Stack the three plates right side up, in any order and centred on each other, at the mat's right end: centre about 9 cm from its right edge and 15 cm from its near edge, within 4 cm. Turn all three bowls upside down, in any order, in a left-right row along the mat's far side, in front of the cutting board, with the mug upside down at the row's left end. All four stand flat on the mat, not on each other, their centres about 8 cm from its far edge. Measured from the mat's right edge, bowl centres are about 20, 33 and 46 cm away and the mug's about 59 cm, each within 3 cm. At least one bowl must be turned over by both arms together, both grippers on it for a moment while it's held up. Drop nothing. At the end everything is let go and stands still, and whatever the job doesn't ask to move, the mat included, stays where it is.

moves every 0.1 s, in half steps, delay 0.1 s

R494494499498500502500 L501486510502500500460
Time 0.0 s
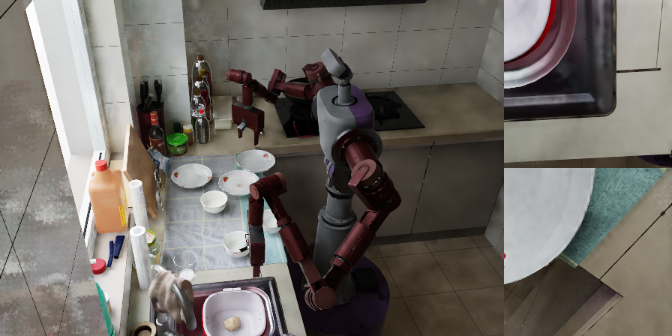C535 R498803740501600497428503569092e528778812 L506802543499600500492500600092e553782493

R484484498496500504500 L498470520504498502460
R470470497491500507500 L499444546508496503460e458454497
R458458495487502511500e495502493 L500424568510496503466e440436499
R452452497485502512500e493504491 L501426585511496505481
R452450495485500512500 L503438597512496503493
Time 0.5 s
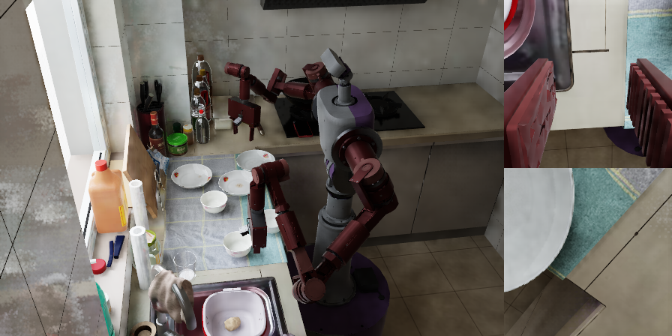C535 R491795740494599488427504569092e527777811 L507788557498600506489493599025e542775496

R450450496484502514500 L504458609512498503500e440452530
R450450496486502515500 L505474619514498504500e449452527
R464462498489500509500e489502489 L505486621514496504500
R472470497491500507500e489506487 L506494627512496503500
R486484498496502504500 L506496627512496503500
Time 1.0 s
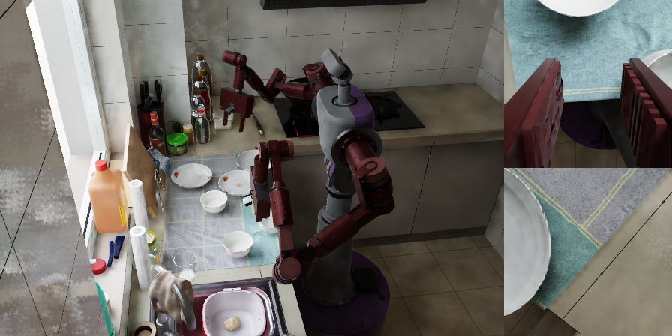C535 R480785739485596477427505568092e525776811 L509783588497599516486484598023e527768509

R494494499 L508496630514496504500e454494573
R498496500 L508496630514496504500e459496580
L506496625512496503500
L508496630514496504500
L508496630514496504500
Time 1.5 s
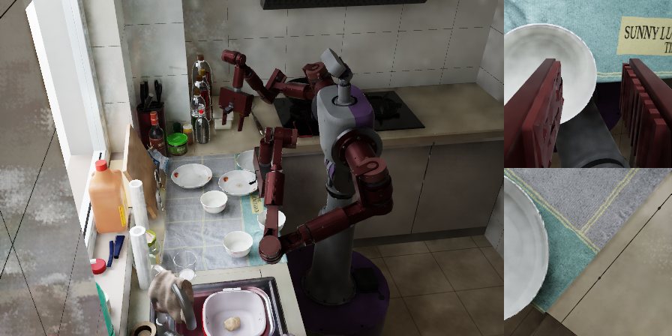C535 R480785739485596477427505568092e525777810 L512783622493596526483473595023e516767531

Re499510492 L508496630514496502500
Re497510492 L508496630514498502500e485508601
L508496630512496503500e491508602
L510496630512496501500
L510498628514496502500
